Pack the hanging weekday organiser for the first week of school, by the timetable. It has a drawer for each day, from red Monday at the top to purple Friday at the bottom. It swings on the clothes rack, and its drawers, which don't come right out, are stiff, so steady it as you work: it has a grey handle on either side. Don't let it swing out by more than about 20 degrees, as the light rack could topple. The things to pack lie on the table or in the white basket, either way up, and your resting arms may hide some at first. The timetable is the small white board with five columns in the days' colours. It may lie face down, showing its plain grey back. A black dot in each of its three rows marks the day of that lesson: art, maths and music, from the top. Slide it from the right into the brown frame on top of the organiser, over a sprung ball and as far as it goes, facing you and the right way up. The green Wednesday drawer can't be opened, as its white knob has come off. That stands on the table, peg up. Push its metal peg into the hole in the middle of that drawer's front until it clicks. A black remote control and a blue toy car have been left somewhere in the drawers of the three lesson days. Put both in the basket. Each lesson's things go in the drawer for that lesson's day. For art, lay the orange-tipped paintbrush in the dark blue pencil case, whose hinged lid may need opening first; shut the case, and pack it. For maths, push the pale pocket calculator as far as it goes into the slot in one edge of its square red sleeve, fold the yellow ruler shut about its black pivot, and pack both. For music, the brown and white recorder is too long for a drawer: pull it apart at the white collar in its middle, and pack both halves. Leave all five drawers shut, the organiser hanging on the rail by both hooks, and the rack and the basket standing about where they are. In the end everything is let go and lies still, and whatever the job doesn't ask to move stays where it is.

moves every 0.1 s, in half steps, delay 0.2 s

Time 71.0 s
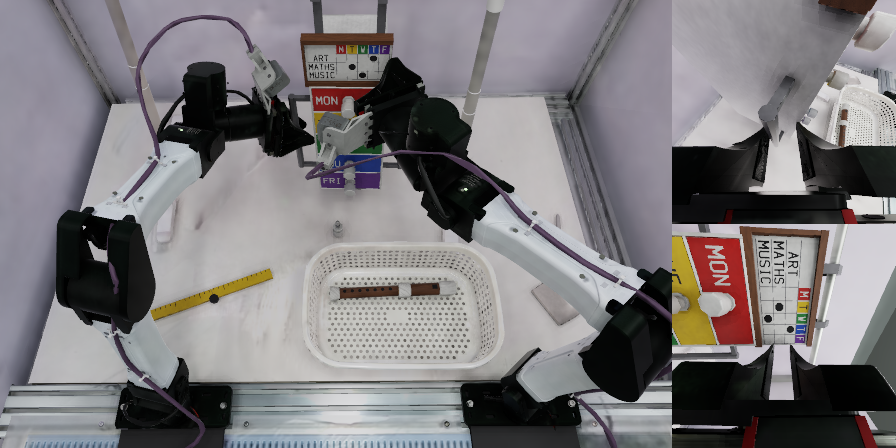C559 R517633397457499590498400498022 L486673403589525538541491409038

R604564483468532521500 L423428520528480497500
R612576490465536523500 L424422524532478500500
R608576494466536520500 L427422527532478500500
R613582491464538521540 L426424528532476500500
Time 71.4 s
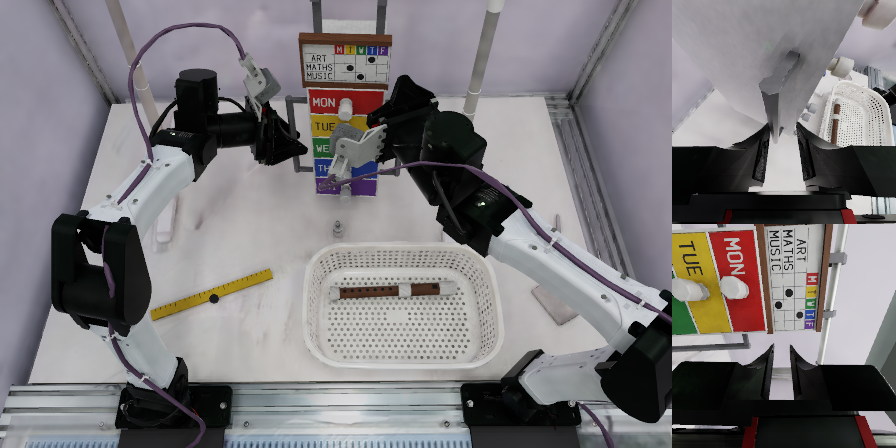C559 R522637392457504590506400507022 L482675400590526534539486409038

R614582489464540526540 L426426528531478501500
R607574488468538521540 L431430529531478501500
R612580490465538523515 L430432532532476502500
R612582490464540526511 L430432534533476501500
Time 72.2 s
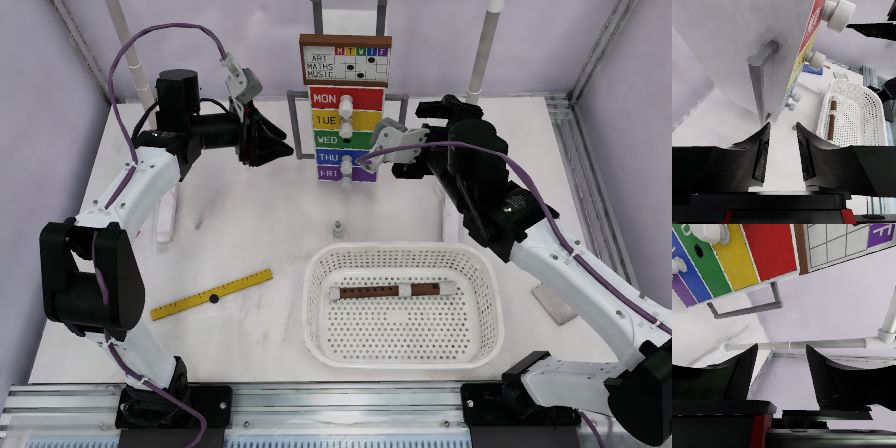C559 R539654392470522593528409531075 L476673398591525534538485409038

R614594484461540528500 L437434539533474504500
R610596482461540528500 L438432541534474503500
R607600476459540529500 L440430540534474503500
R606600475459540529500 L440430540534476503500
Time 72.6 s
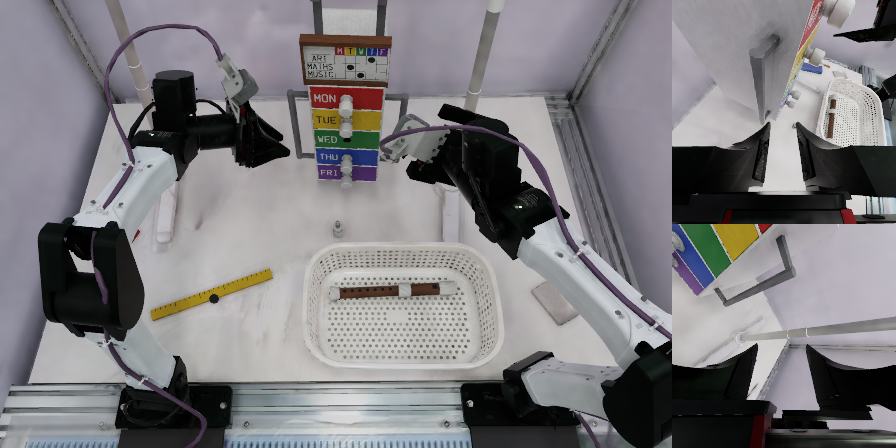C559 R548663393475533591541419541075 L475674398591525533538485409038

R606602470459540529500 L443432541534476503500
R583580472467534519500 L444432540534476503500
R582582470466532518500 L444432540535474505500
R582586470465534519500 L445432541535474505500
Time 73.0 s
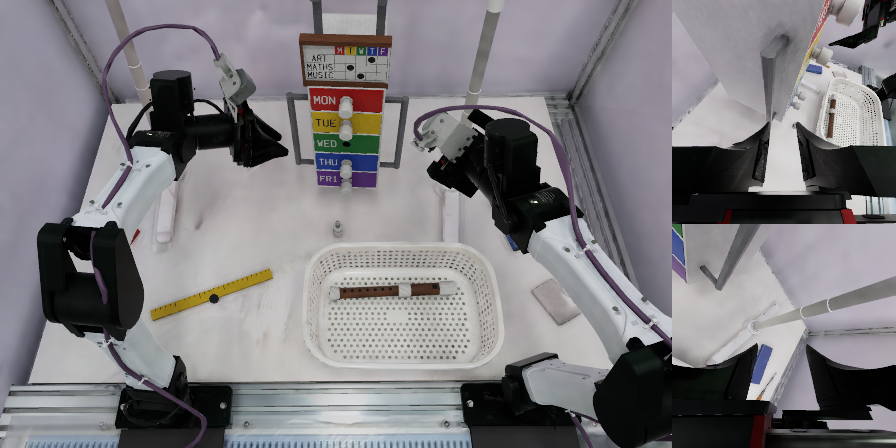C559 R558674393480544588557432547075 L474673398591525533537484409038

R592598471461536521500 L451436538533476504500
R599606472458540520500 L467450535528482504500
R590606468458538520500 L485472530521488504500
R581600468458536520500 L494490525511492503500
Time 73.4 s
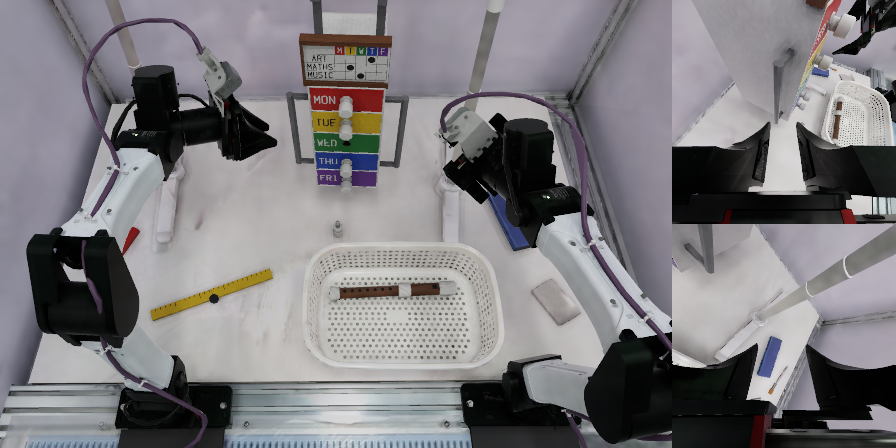C559 R566681392482551584567445549075 L469667400589522541543492410038

R576594467460536519500 L497496518508494502500
R576590467461534516500 L500498512
R572586469462534515500 L503500505
R569578471464534517500 L503504501
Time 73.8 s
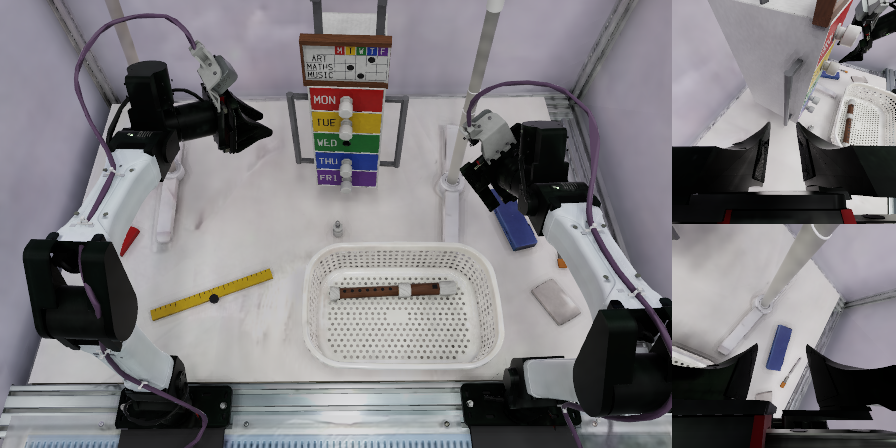C559 R573692392484562577577460549075 L467665403586520547548499412038

R566574475465536516500 L503506498
R564566479465536516500 L505506497
R563558484467534515500 L505506497
R561552489469534514500 L503506498
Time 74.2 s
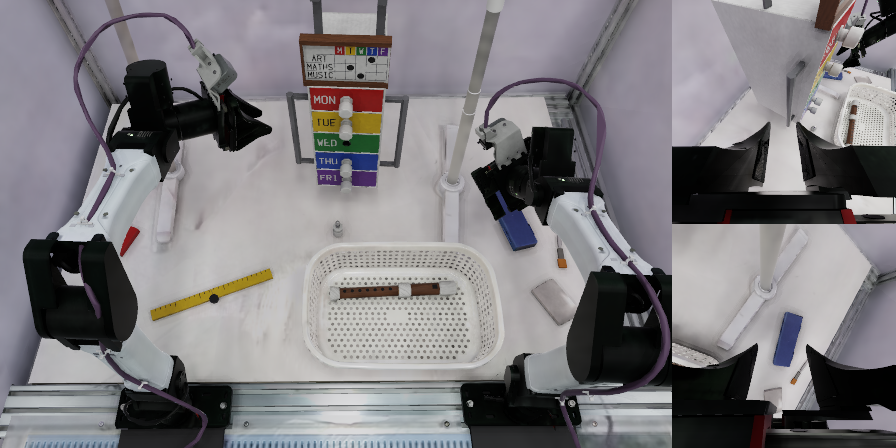C559 R579704391484572567585475547075 L467664403586520548549501413038

R560554492469534514500 L502506499
R559554491468534512500 L502506499
R556548488470532508500 L502506499
R548540483475528505500 L502506499
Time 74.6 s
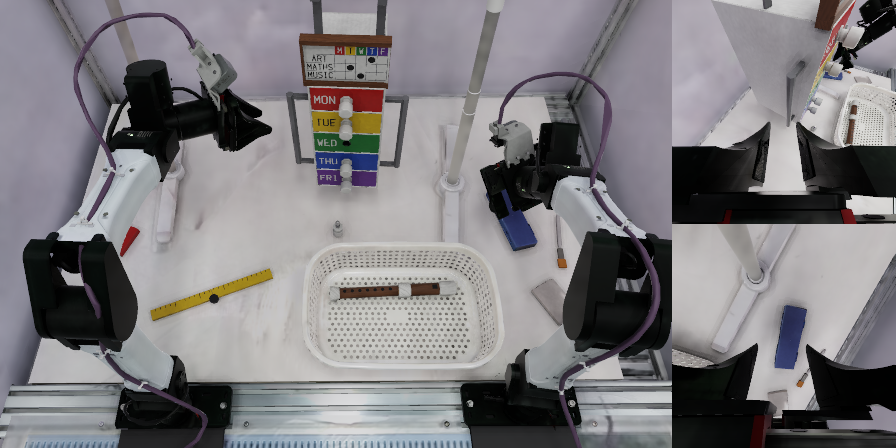C559 R584713394483579559590489541075 L467664403586520548549501413038

R542532480480524502500 L500506500
R538528478484522500500 L500506500
R537522480486520499500 L501504497
R538520482487520498500
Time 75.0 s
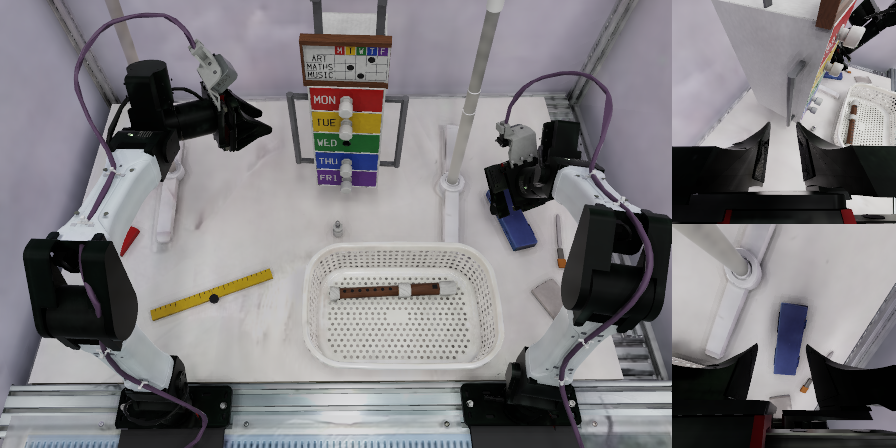C559 R586720395482583553593497537075 L467665404586520548549500413038

R540516486489520497500
R541514487491520496500
R542514489492518495500
R541508490493518492500
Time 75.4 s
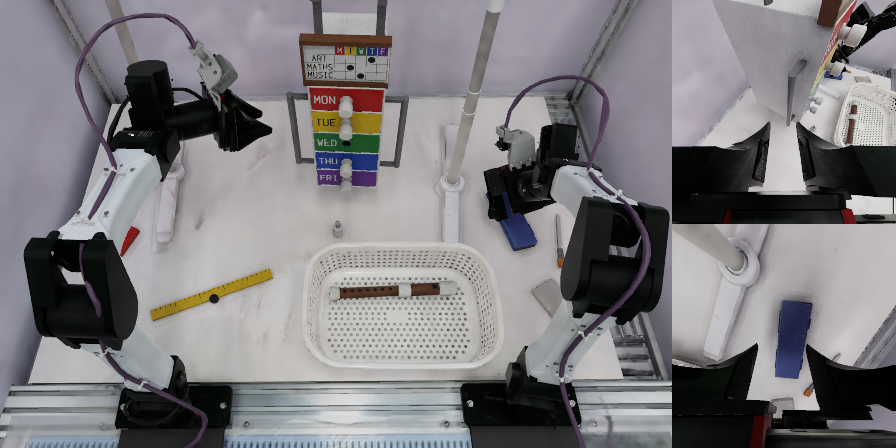C559 R586724395480584550594501535075 L467665404586520548549500413038

R540502488493518492500
R539498487493518492500
R539494487493516492500
R539496484493516492500
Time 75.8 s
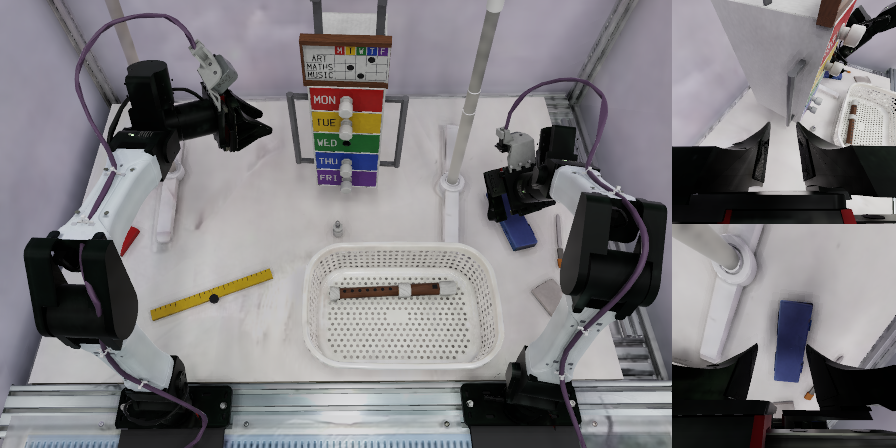C559 R586726395480585549594502535075 L467665404586520547548500412038

R538498482493516492500
R534500480493516492500
R528500481493512492500
R517500485494508494500
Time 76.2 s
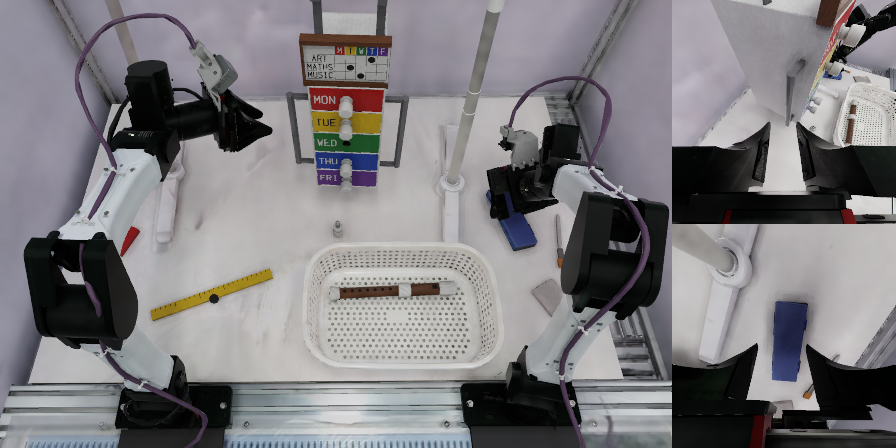C559 R588725396482585550595502532075 L467665403586520547548500412038

R507498489497504495500
R503494494
R501494497
R497492499
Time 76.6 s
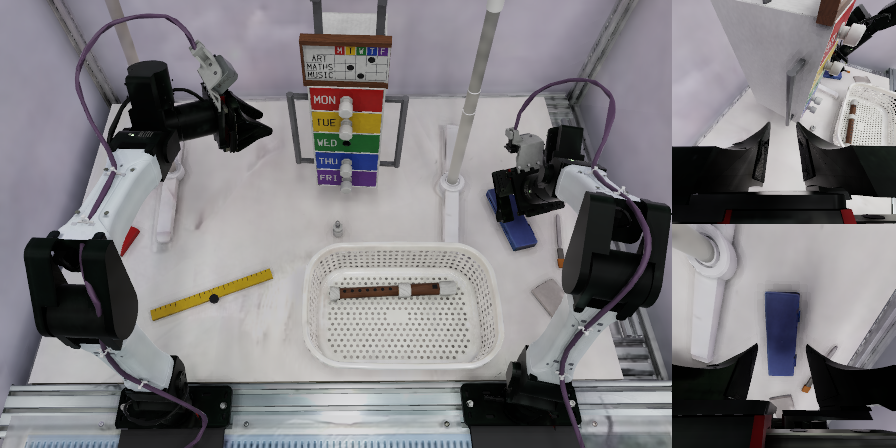C559 R591726394486587547596500527075 L467665403586520547548499412038

R497492502
R497496499
hold
R496504498
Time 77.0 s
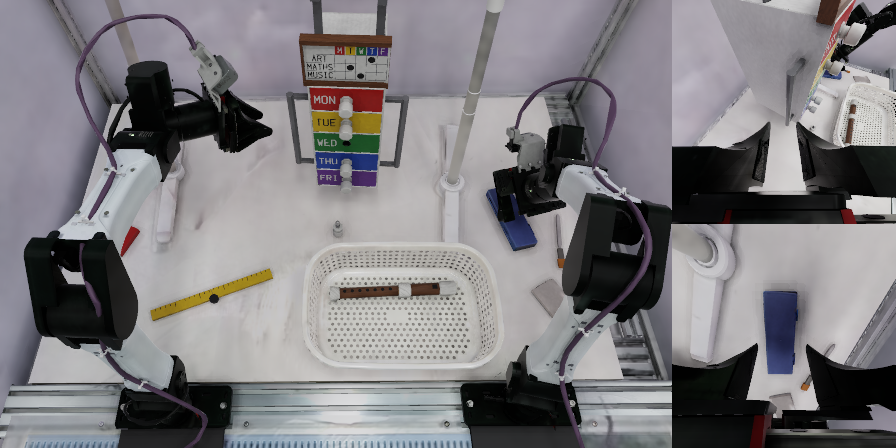C559 R592725394488587548596499527075 L467665403586520547548499412038

R496504498
R496504498
R499504498
R499504498
R499504498
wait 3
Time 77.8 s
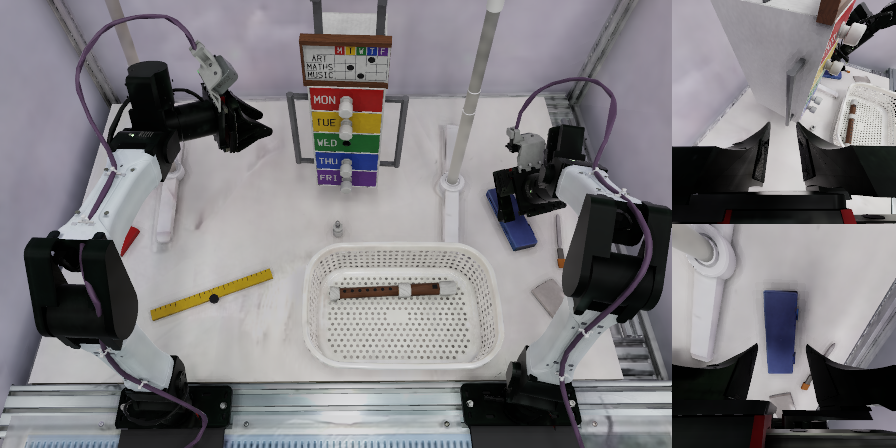C559 R592725393488587548596499527075 L467665403586520547548499412038

hold
R498498504
R496512505
R494520506
R495528508
R496532505
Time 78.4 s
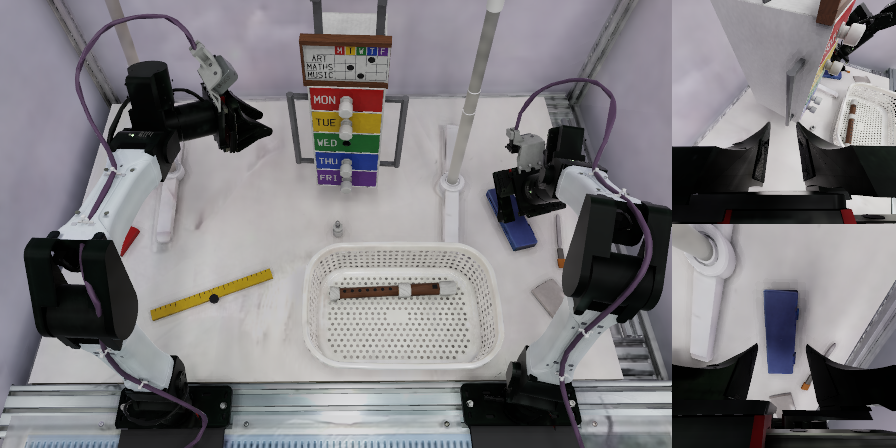C559 R592726393488587548596499527075 L467665403586520547548499412038

R496528505
R495532503496498500500
R495538503493498500500
R494542501493500500500
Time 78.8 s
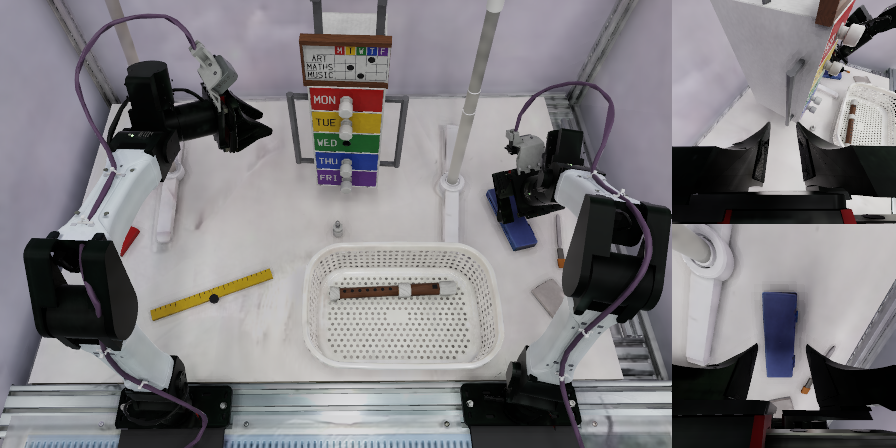C559 R592727394488586550596498527075 L467665403586520547548500412038

R494542501493500500500
R496540500
R497534499
R499532498493500500500
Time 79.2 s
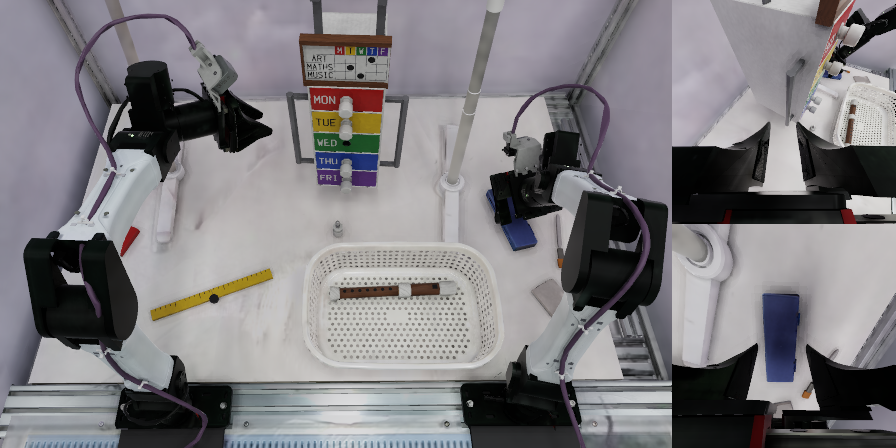C559 R591729395488586550596498528075 L467665403586520547548500412038

R498528497493500500460
R498526497493500500460
R498524497493500500460
R498524497493500500460
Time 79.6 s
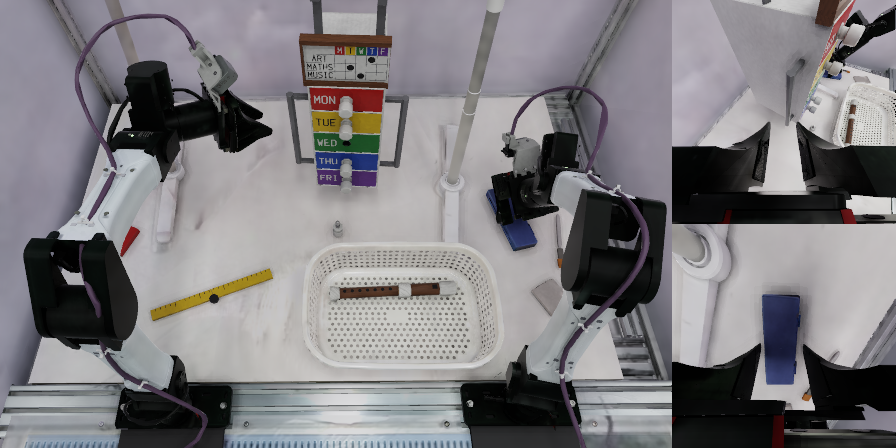C559 R591730395488586550596498528057 L467665403586520547548500412038

R498524497493500500460
R498524497495500499460
R498524497495500499490
R498524497493500500490
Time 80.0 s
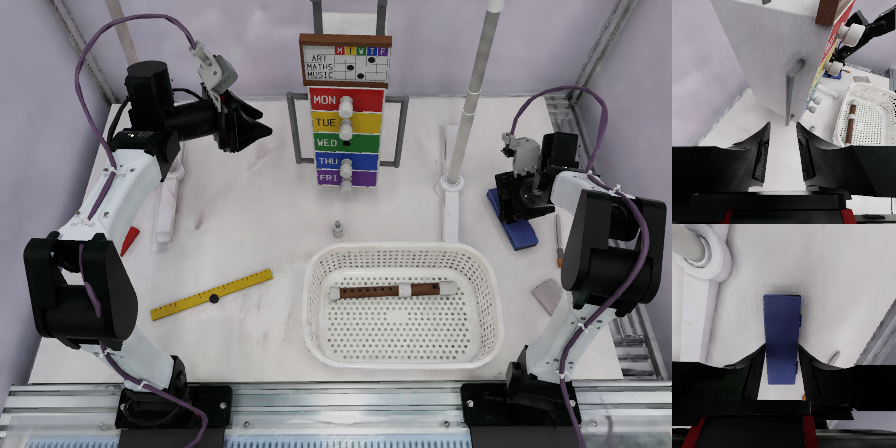C559 R591730395487586550596498528050 L467665403586520547548500412038

R500524496493500500490
R501522497
R500524496
R500524496493502500490
R500524496493502500490
R500524496495500499490
R500524496493500500490
R500524496493500500490
R500524496493502500490
R500522496493502500490
R500524496493500500490
R501514490497512499490
R504504484501524502490
R504504472501532502490
R503506459498536501490
R503506450494538501490
R503508442491538501490
R505508449489530502490
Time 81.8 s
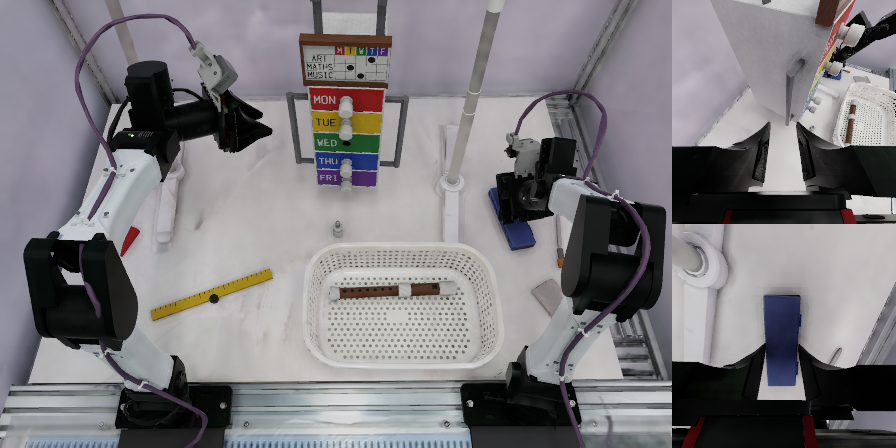C559 R591730395492583555598498518050 L467665403586520547548500412038

R505508449489528502490
R506508450488526500490
R506508448488526500490
R507506452488520500490
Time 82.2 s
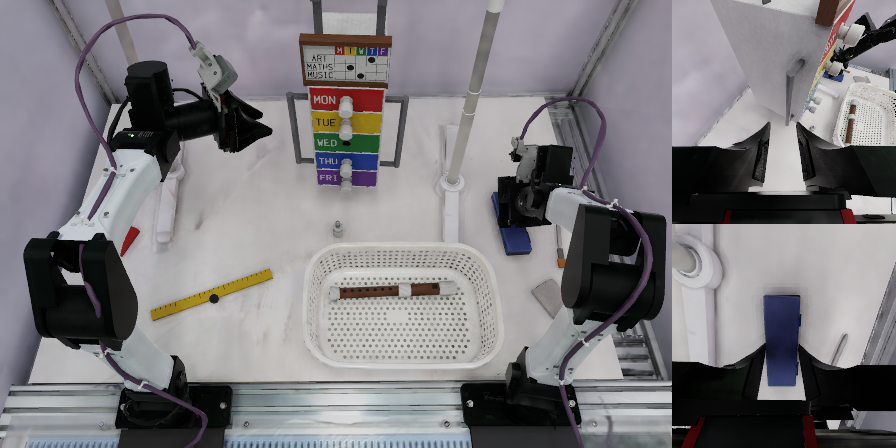C559 R590730391498583556600499506050 L467665403586520547548500412038

R507506452488520500490
R507506452488522500490
R506508448488524500490
R507506452488520500490
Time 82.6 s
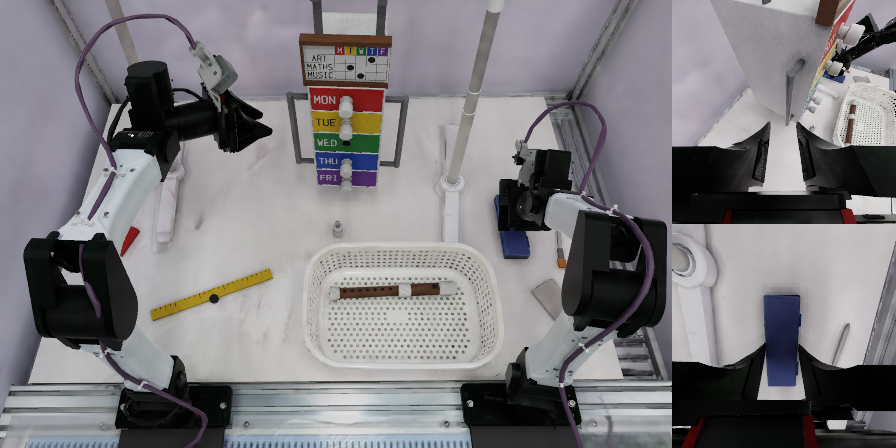C559 R591730389501583556600499499050 L467665403586520547548500412038

R506506459488516500490
R506506464488512500490
R506506466488510500490
R506506466487508498490
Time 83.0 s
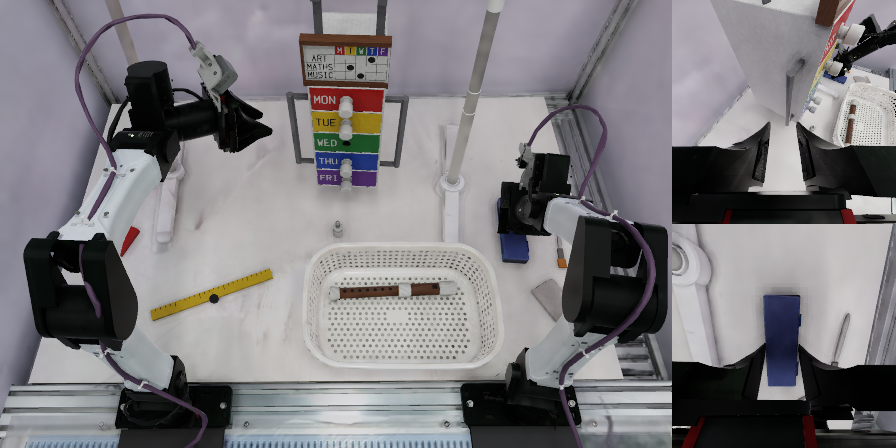C559 R591730387504583556600500493050 L467665403586520547548500412038

R506506466487508498490
R504506467490508499490
R503506473490504499490
R502506480493502500490
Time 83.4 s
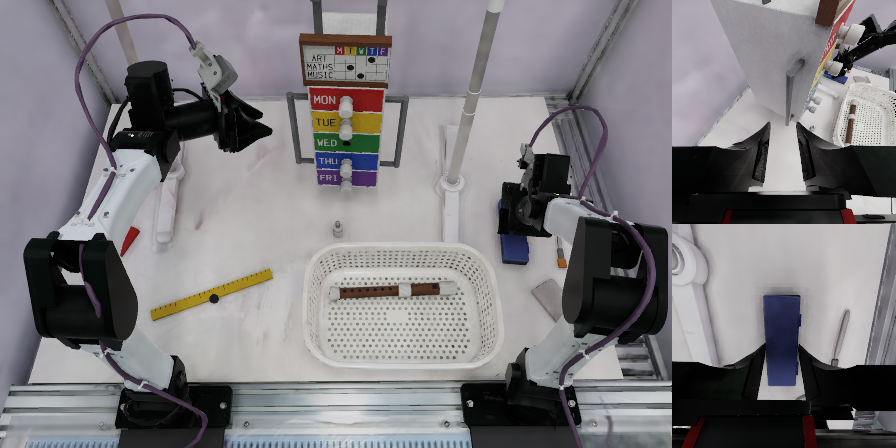C559 R591730386506584554600500491050 L467665403586520547548500412038

R501506490
R501504495
R501504497
R501504497
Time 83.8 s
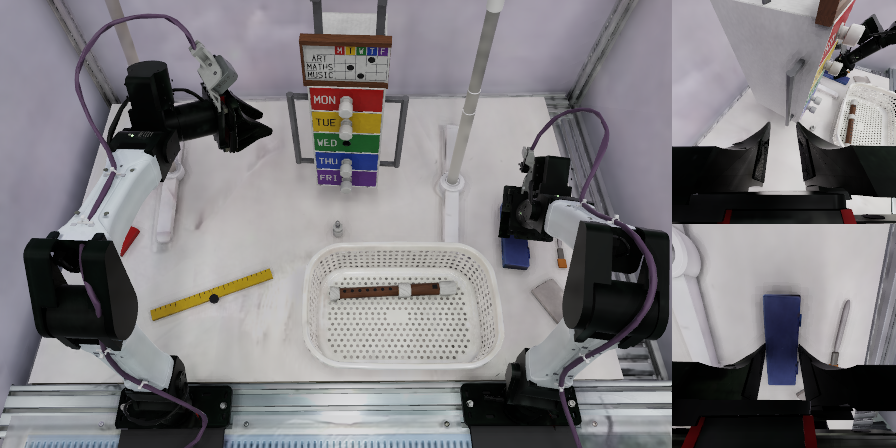C559 R591730384507585553599499489050 L467665403586520547548500412038

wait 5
R496500498501498513490
R492498498502494527490
R489494497502494538490
R489490497504492546490
R487490498503492549490
R487488501504492551490
R484486505506490550490
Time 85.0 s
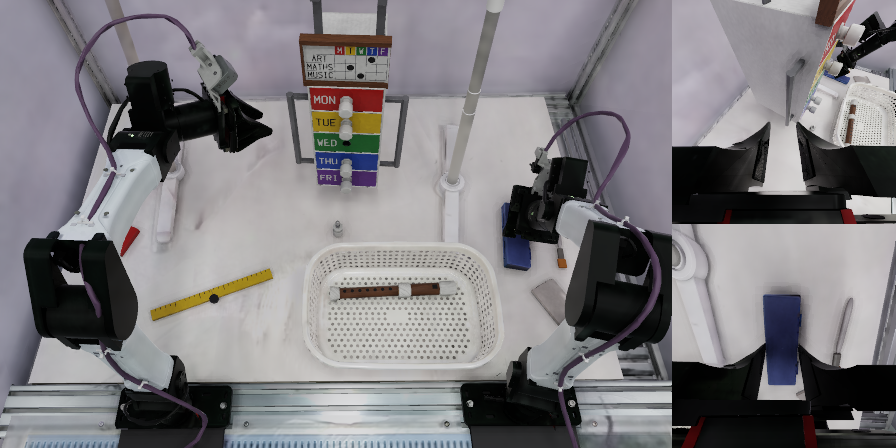C559 R592729383495584554598513488050 L467665403586520547548500412038

R485486506509490550490
R483484507509490550490
R484482509510490552490
R484482509510490552490
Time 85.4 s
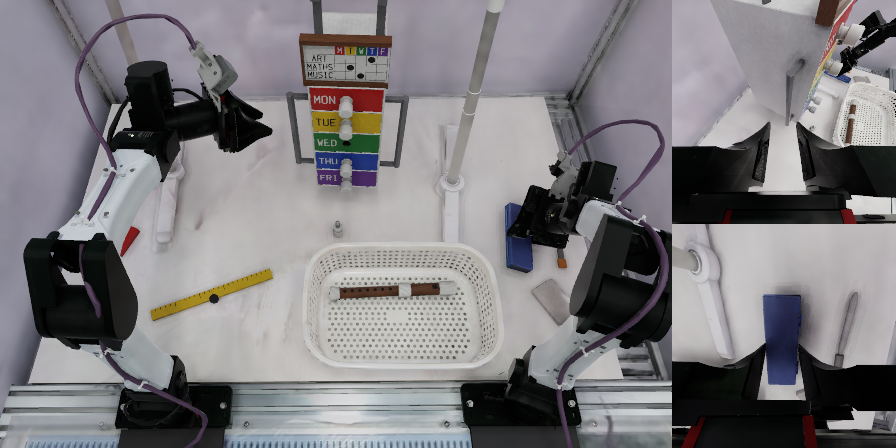C559 R594728382479581555594533487050 L467665403586520547548500412038

R484480509512490551490
R484480509512490551490
R486478511513490550490
R488476512514490552490
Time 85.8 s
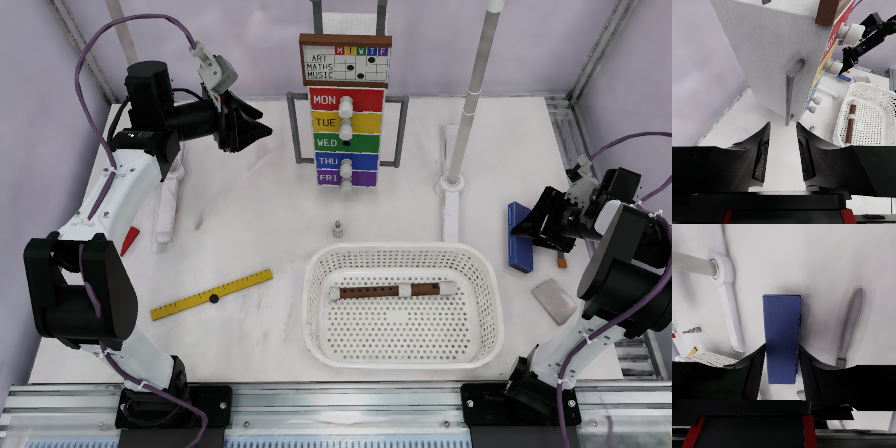C559 R595728381462574556584553487050 L467665403586520547548500412038

R490476511516490551490
R495476512517492548490
R499476514517494545490
R505478516518494543490
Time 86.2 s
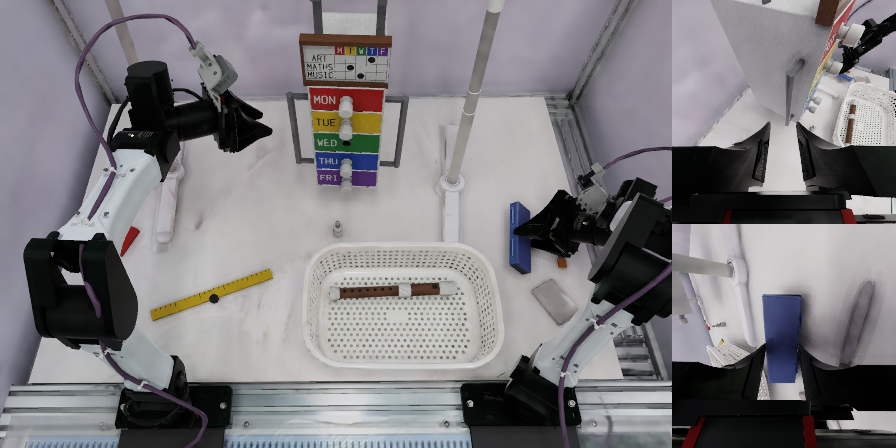C559 R595728380447563557570570488050 L467665403586520547548500412038

R508480518518496543490
R510478517519496540490
R510478517519498535490
R508480518518498522490
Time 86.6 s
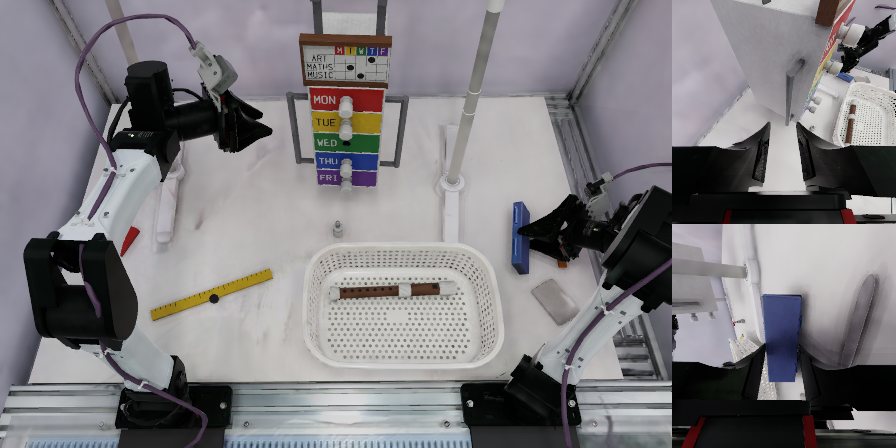C559 R595727380435549558553584489050 L467665403586520547548500412038

R506480518517498513490
R507480519516498507490
R508480521515498503490
R510482524517498502490
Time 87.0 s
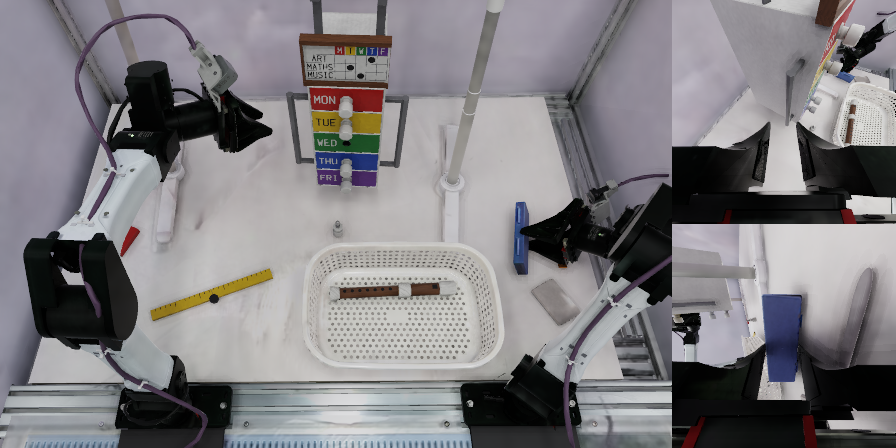C559 R595727379429541558543590489050 L467665403586520547548500412038

R511482523519498500490
R511482523518498499490
R510482522518500499490
R507482517514500501490
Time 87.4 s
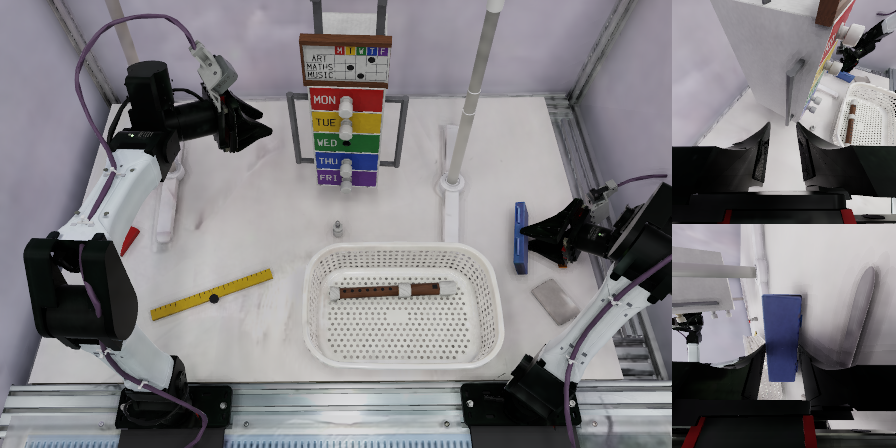C559 R595727380429540558542590490050 L467665403586520547548500412038

R504486511512500500490
R502490508508500498490
R503496505505500497490
R505498504
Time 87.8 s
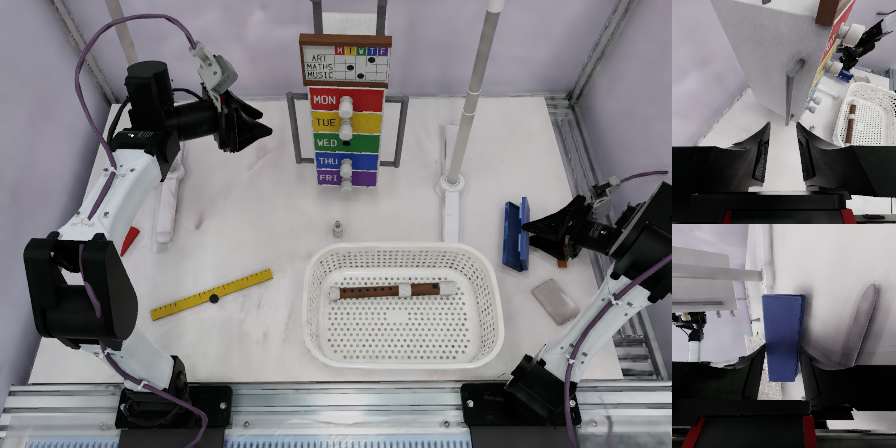C559 R596726381428536559541591493050 L467665403586520547548500412038

hold
hold
hold
R497500502
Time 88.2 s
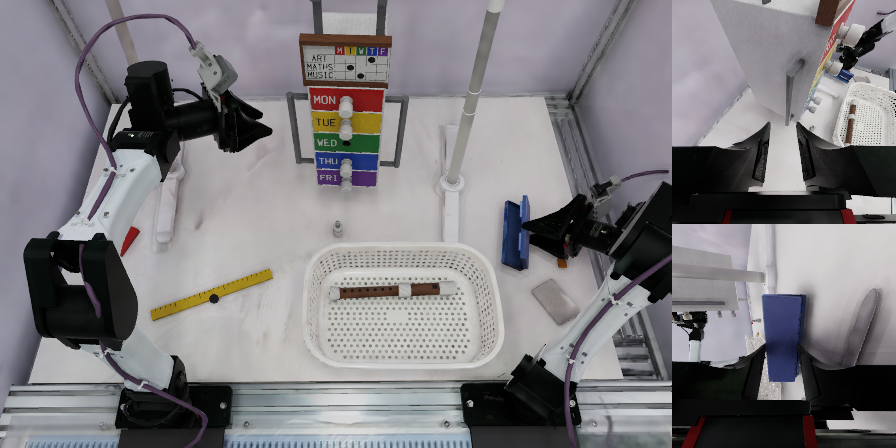C559 R596725382428535560540591495050 L467665403586520547548500412038

R490500503
R484500505
R486500499
R476498495
R473498493
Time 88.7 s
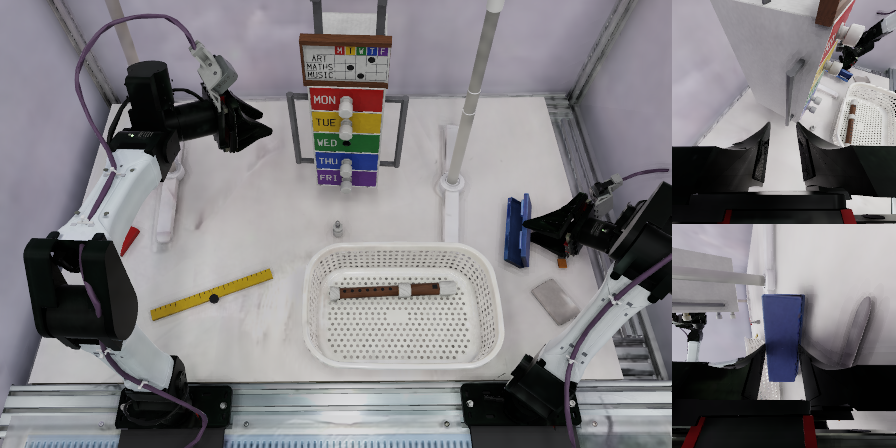C559 R596725383429535561541591496050 L467665403586520547548500412038

R472500491494498501490
R476500491492498502490
R482502490492500502490
R484502489492500502490
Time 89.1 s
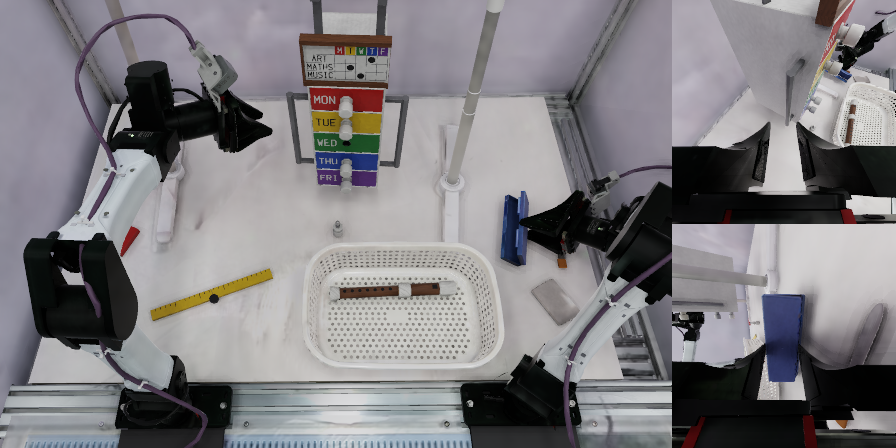C559 R595724384429535561543590499050 L467665403586520547548500412038

R486502488492500502490
R485502486492500502490
R486502488492500502490
R489502490492500502490
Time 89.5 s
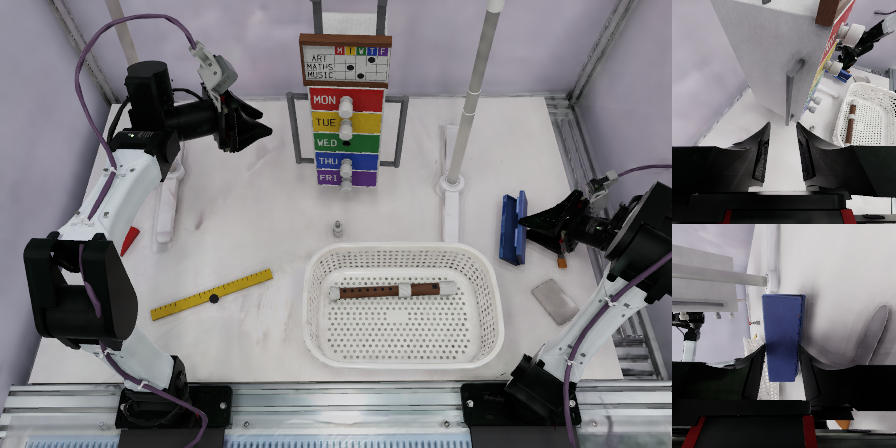C559 R594724384429534561542591498050 L467665403586520547548500412038

R495504496494500501490
R500504496
R501504497
R501504497
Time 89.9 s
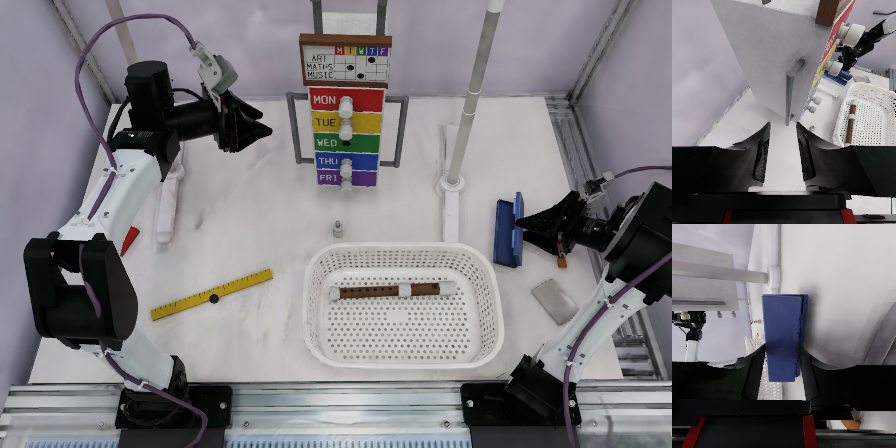C559 R592724383428535560541591497050 L467665403586520547548500412038

R501504497
R502504499
R502504499
hold
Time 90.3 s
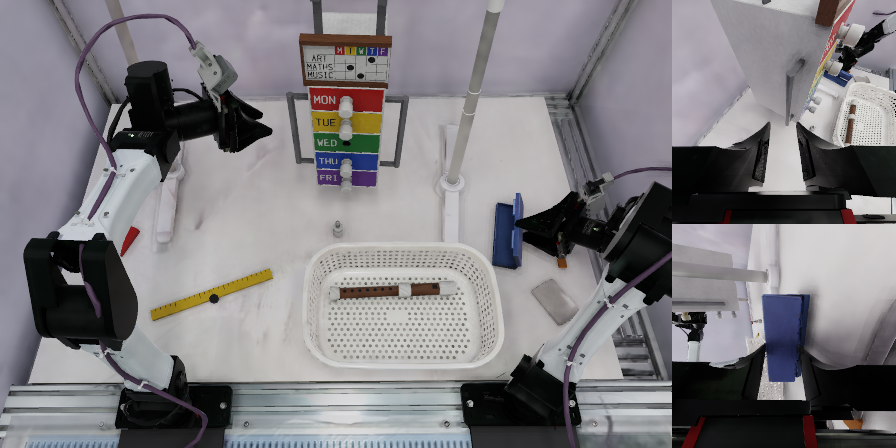C559 R592724383428535560541591495050 L467665403586520547548500412038

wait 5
R498502501501500502490
R497502502503500505490
R494502501503500510490
R492502502504500514490
R492502502505500513490
R492502502505500513490
R492502502504500511490
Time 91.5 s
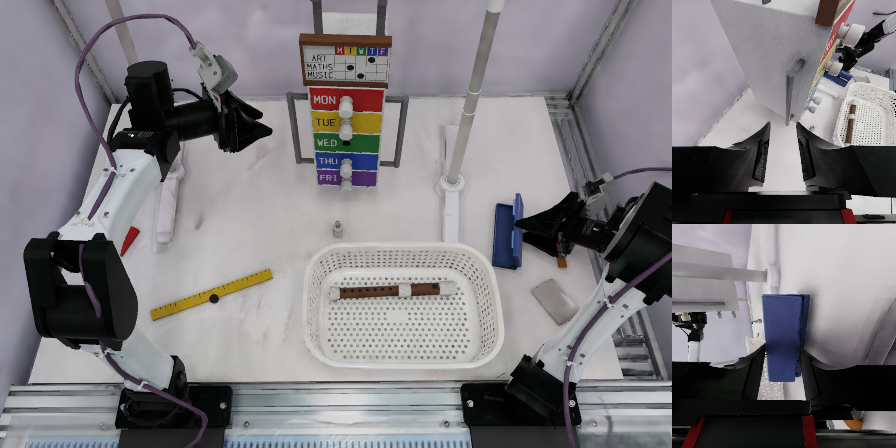C559 R592724383428535560540591495050 L467665403586520547548500412038

R494504501503500512490
R494504501502500511490
R496504500502500511490
R496504500
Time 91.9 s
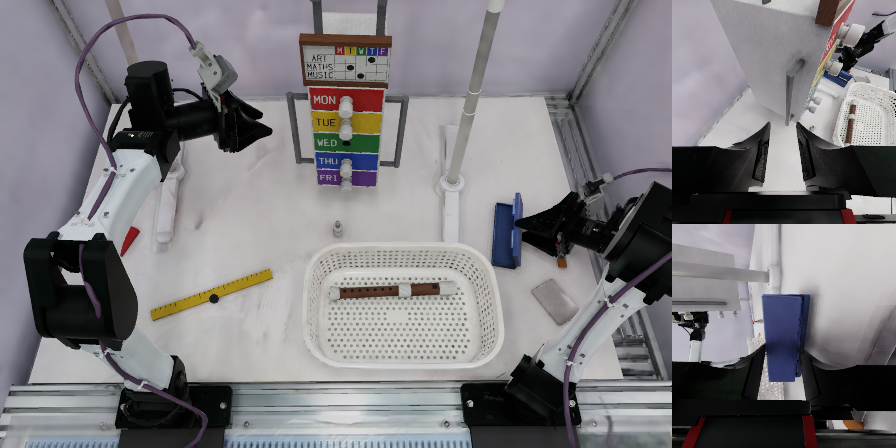C559 R592724383427534560539592496050 L467665403586520547548500412038

R497504499
R500504500
R502504499
R502504499
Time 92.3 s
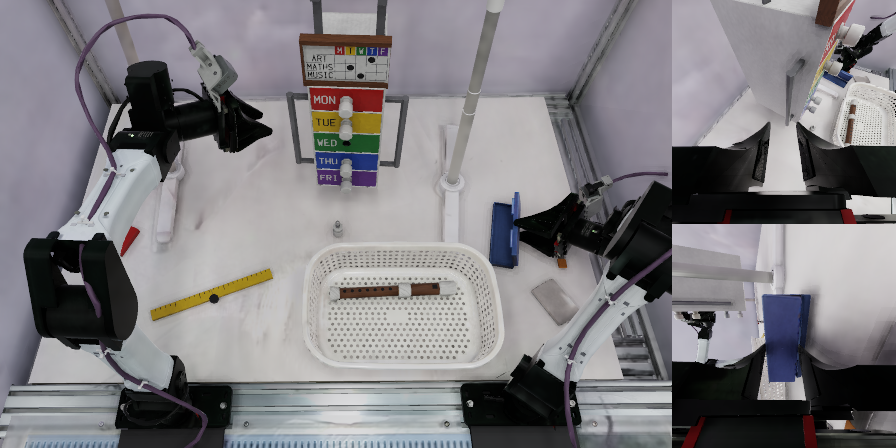C559 R591724383426529560534594497050 L467665403586520547548500412038

R502504499
R502504499
R502504499
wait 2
R502492499
R505480497
R516476495
R530474496
R542472501
R546476499500504500490
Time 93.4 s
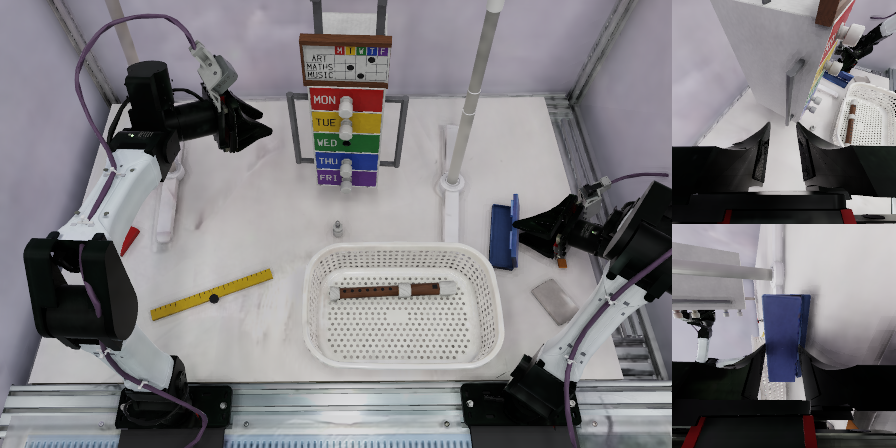C559 R591724382425530559535594497050 L467665403586520547548500412038

R534478494
R519486493
R513490499
R511490503
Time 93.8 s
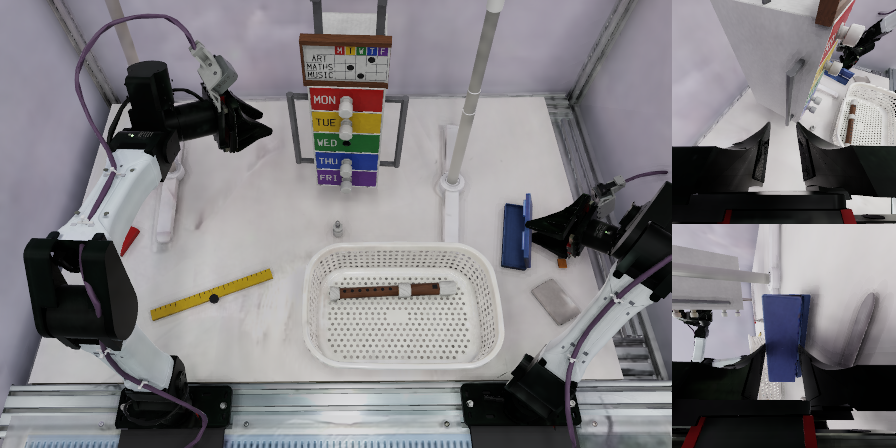C559 R597724382427531561537593498050 L467665403586520547548500412038

R508494505
R503498505
R501502506
R500504507503500501490
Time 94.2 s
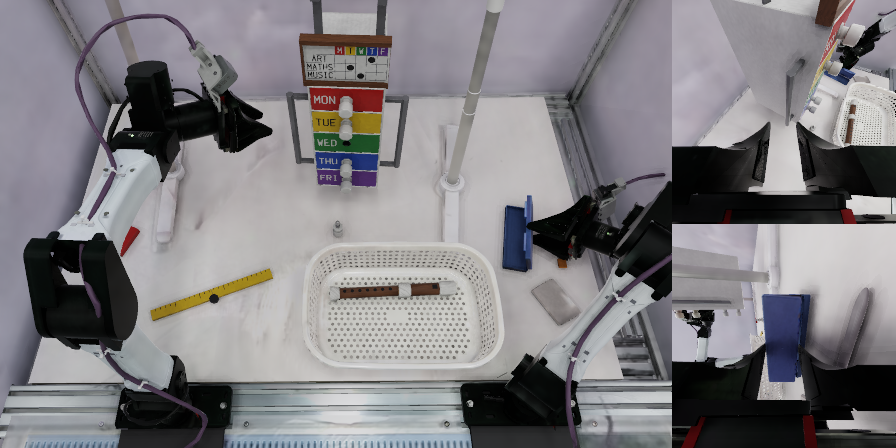C559 R598724381426531560536593496050 L467665403586520547548500412038

R499504505
R500504504
R503502505
R503504505
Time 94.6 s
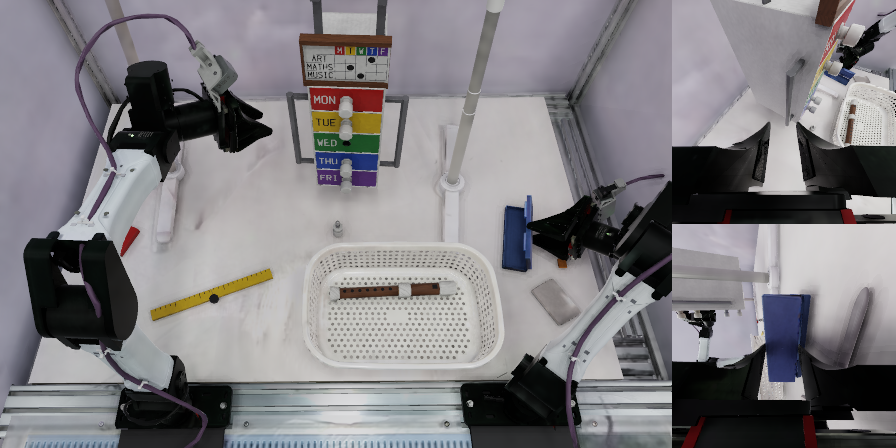C559 R597724381426530560535594496050 L467665403586520547548500412038

R503502505
R505502504
R503502505
R502502503
R502502503
R504502502
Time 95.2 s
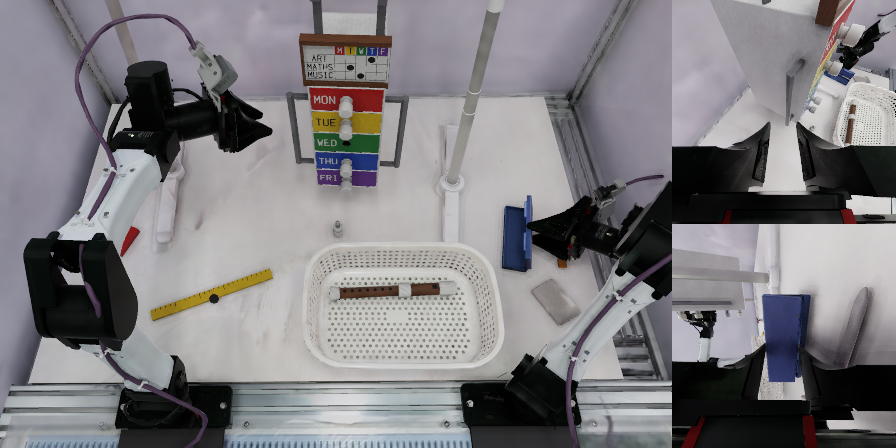C559 R597724381426530560534594495050 L467665403586520547548500412038

R504502502
hold
hold
hold
